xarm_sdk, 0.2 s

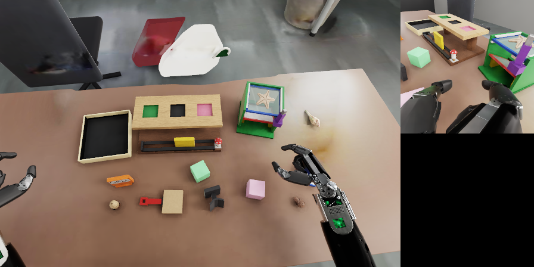R 323 -283 104, 67 66 -34, 72 -69 7, 48, tips 15 15 150, 2 83 147, -6 34 79, -21 38 75, -39 42 75. L 348 380 203, 82 -39 -42, 56 69 46, 38, tips -45 14 140, -33 74 137, -20 31 71, -5 35 68, 12 40 69. Camera 134 -23 667, 46 -6 -89, -12 -99 0
right.set_servo_cartesian([322.9, -282.6, 104.0, 168.1, -69.4, 57.4])
right.set_gripper_position(422)
right.move_thumb(14.7, 14.8, 150.1)
right.move_index(1.6, 82.6, 146.7)
right.move_middle(-6.2, 33.8, 78.5)
right.move_ring(-21.4, 38.1, 74.9)
right.move_little(-38.7, 42.2, 75.1)
left.set_servo_cartesian([348.4, 379.8, 203.4, 132.4, 51.7, 100.2])
left.set_gripper_position(336)
left.move_thumb(-45.5, 13.9, 140.4)
left.move_index(-33.2, 74.5, 136.8)
left.move_middle(-20.2, 31.1, 71.3)
left.move_ring(-4.8, 34.9, 68.0)
left.move_little(12.2, 39.6, 69.2)

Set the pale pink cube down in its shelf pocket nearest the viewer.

right.set_servo_cartesian([280.3, -259.7, 81.2, 174.0, -58.8, 66.0])
right.set_gripper_position(566)
right.move_thumb(14.7, 10.8, 150.5)
right.move_index(1.9, 86.1, 146.9)
right.move_middle(-6.2, 33.8, 78.6)
left.set_servo_cartesian([348.4, 379.7, 203.3, 132.4, 51.7, 100.2])
left.set_gripper_position(332)
left.move_thumb(-45.4, 13.4, 140.5)
left.move_index(-33.2, 74.8, 136.8)
left.move_little(12.1, 39.6, 69.1)
